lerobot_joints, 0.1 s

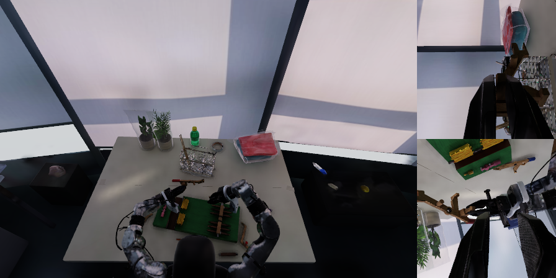R joints -103 -61 68 16 -102 -63 -57, 305 -43 253, 2 73 -68, -89 33 32, 24. L joints -52 50 -34 41 35 -56 8, 391 85 186, 55 -84 -1, 0 0 -100, 9. Camera -104 -17 1073, 69 -1 -73, 2 -100 3
{"right_j1.pos": -103.1, "right_j2.pos": -61.0, "right_j3.pos": 67.8, "right_j4.pos": 15.6, "right_j5.pos": -101.8, "right_j6.pos": -63.4, "right_j7.pos": -56.8, "right_grip.pos": 29, "left_j1.pos": -52.3, "left_j2.pos": 49.9, "left_j3.pos": -34.5, "left_j4.pos": 41.5, "left_j5.pos": 35.2, "left_j6.pos": -55.9, "left_j7.pos": 8.1, "left_grip.pos": 11}

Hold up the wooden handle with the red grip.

{"right_j1.pos": -103.2, "right_j2.pos": -60.5, "right_j3.pos": 68.3, "right_j4.pos": 16.6, "right_j5.pos": -100.9, "right_j6.pos": -62.7, "right_j7.pos": -56.8, "right_grip.pos": 31, "left_j1.pos": -52.1, "left_j2.pos": 49.9, "left_j3.pos": -33.8, "left_j4.pos": 40.1, "left_j5.pos": 34.1, "left_j6.pos": -55.2, "left_j7.pos": 8.0, "left_grip.pos": 0}
